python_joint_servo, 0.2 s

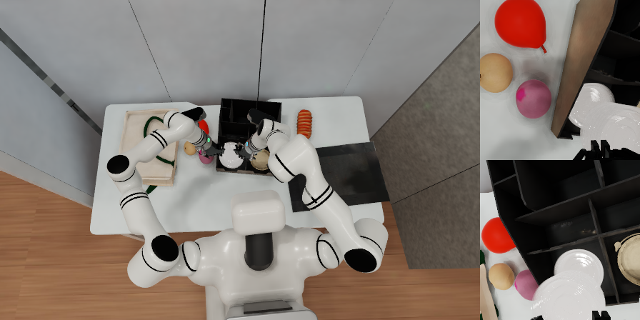R joints 130 107 -61 66 62 38 7, 385 29 151, 12 27 -96, -35 -89 -30, 5. L joints -61 -79 -45 -65 -95 66 137, 397 114 149, 4 -30 -95, 10 -95 31, 7. Camera -40 37 1278, 34 0 -94, -4 -100 -1
right.servo_j([2.269, 1.866, -1.072, 1.157, 1.075, 0.667, 0.127])
right.gripper.move(0.005)
left.servo_j([-1.057, -1.384, -0.785, -1.137, -1.666, 1.158, 2.387])
left.gripper.move(0.007)

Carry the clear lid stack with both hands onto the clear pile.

right.servo_j([2.163, 1.901, -1.158, 0.954, 1.016, 0.764, 0.222])
right.gripper.move(0.000)
left.servo_j([-1.141, -1.471, -0.795, -0.892, -1.696, 1.202, 2.518])
left.gripper.move(0.000)
